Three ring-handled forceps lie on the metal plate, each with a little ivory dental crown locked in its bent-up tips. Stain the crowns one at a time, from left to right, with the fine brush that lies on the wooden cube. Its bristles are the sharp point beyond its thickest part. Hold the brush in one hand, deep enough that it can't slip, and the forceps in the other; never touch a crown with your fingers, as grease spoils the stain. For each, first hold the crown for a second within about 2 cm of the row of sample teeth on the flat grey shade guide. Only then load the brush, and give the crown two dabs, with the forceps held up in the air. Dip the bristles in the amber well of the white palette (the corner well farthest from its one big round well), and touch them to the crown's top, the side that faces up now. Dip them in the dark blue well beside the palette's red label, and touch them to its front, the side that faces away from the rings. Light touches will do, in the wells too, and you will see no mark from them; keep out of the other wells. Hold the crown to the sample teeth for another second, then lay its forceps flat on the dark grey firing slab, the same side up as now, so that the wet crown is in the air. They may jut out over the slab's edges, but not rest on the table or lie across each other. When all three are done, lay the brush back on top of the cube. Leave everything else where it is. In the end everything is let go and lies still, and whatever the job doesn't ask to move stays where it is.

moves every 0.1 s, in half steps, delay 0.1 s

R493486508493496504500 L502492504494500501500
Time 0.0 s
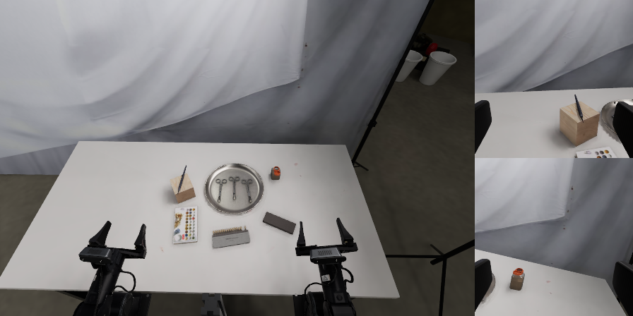C551 R562671325498493600598479500100 L416675324508500600600503492100

R486474517484492509500 L505484509488502500500
R477456533474488514493 L510472518479504500494
R469446544467486518493 L512464523474504498494
R475464534474490514500 L510474518480504497500
R472470540474492514494 L511480517483504498500
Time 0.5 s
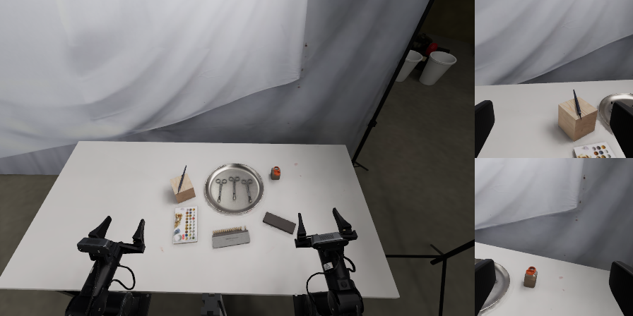C551 R558663331491507599599487509094 L417669327509511599600502491095

R466472550467490516495 L511484519481504499500
R470474546473492513500 L511486517483504498500
R466476550473494513494 L512482523481504499492
R461480558468494513494 L515480531477504499492
R464484554471496509500 L515480531477504499500
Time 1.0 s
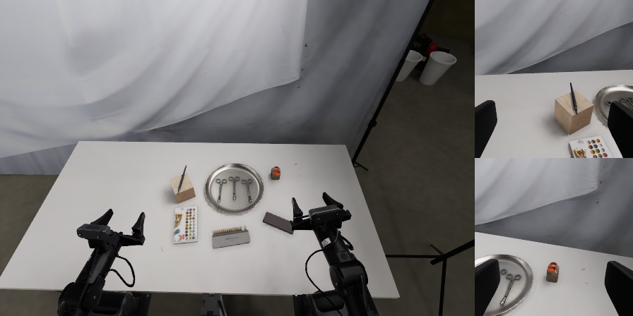C551 R551657341483525595598499517084 L419666331510523597599501489087

R461488558470498507495 L516480534477504499495
R458494564469498506495 L518484538476504497495
R456496565469498506500 L517486539476504497500
R451504565471498505494 L516488541475502500495
R447510566469498506494 L517490543476502502495
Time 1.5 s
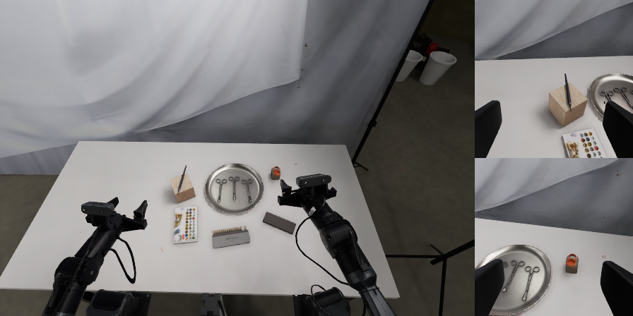C551 R543655353480543588598507519077 L422662338513538591599499486081

R442514566470500507500 L518492545475502500500
R442522564471500505495 L516496546476502502495
R440526560471500505495 L519500547475502500495
R439528559472502504500 L521502548475502500500
R437534555471502502495 L522506549475502500495
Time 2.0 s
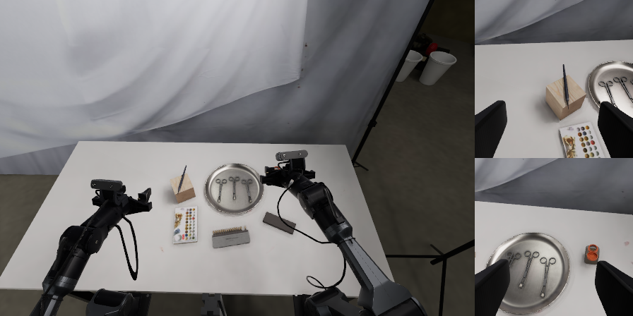C551 R530659367478560577597514518070 L424660348513553584599498486074

R437540551473504501495 L522508552475502500495
R438542550474504498500 L522510552473502501500
R440548544476504497495 L523514551474502503495
R442550543477504496500 L523520551474502503495
R441554539477504496500 L523522551476502502500
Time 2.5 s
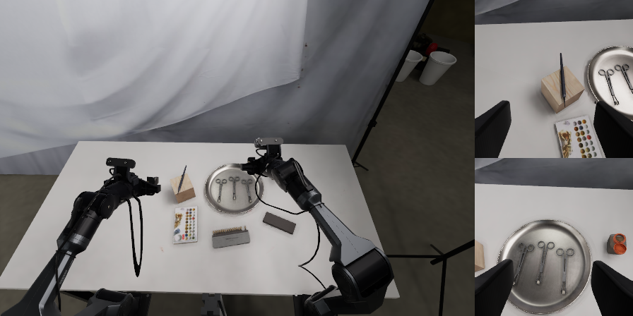C551 R517668377479572566598517513062 L428663359513568572599497486066

R442556536477506496500 L523524551476502502494
R442560532478506494500 L525528550476500502495
R443562529480506493500 L525532550474500503500
R444564524480506493492 L526536547474500503495
R447566520482506492492 L523540547474500503495
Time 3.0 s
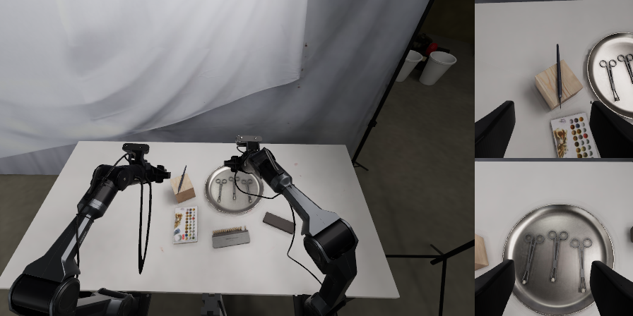C551 R504680384482582555598516507058 L433669370511580559599496486059

R448568517482506492500 L523542547475500505500
R449570514484506491500 L524546544475500505495
R450572509484508491500 L525548541477500504495
R451574506484508491500 L524550539477500504500
R456574503485508490493 L522552536478500505495
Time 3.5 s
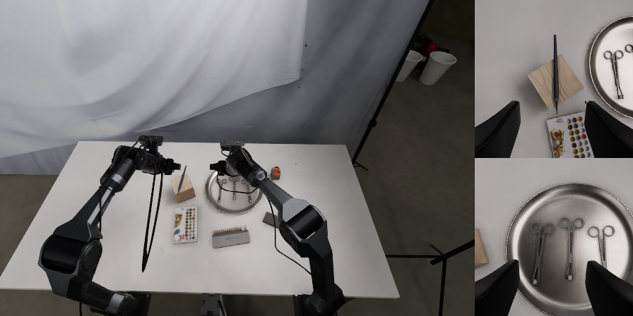C551 R493695387488589545599512502055 L437678380509589545599497487052

R462570501485508490493 L521550530478500505495
R469560497488506491500 L518544524482500505500
R476548497491506491500 L515534519484500504500
R486532499494504494500 L511524512490500503500
R490526499496504493500 L508518507492500502500
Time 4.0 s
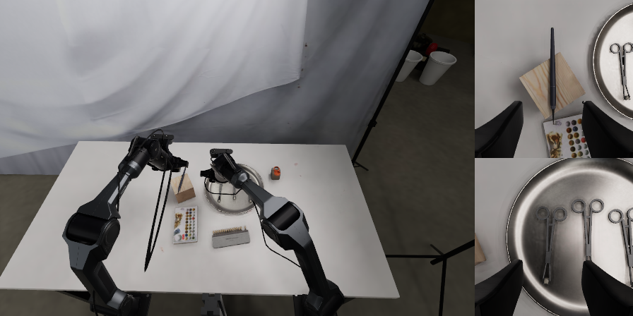C551 R485707386494593537600508498048 L440686386507594535599498487048

R492522498497504495500 L509514504492500502500
R492522498497504495500 L507514505494500501500
R492520498497502495500 L509514504494500501500
R495518498497502495500 L509512504
R495518498497502495500 L508512502495500503500
